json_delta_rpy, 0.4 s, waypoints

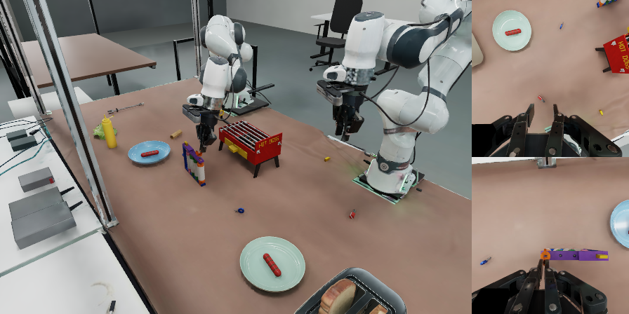R 583 30 176, 24 -3 -97, -10 -99 0, 4. L 332 470 340, 0 0 -100, -42 -91 0, 34. Camera 1126 908 806, -53 -65 -55, -78 63 0

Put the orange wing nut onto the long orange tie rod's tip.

{"right": {"position": {"x": -1.2, "y": -0.9, "z": -6.0}, "rotation": {"roll": 0.3, "pitch": 0.7, "yaw": -0.2}, "grip": 0.00}, "left": {"position": {"x": 0.1, "y": 0.0, "z": 0.1}, "rotation": {"roll": 0.0, "pitch": 0.1, "yaw": -0.2}, "grip": 0.40}}
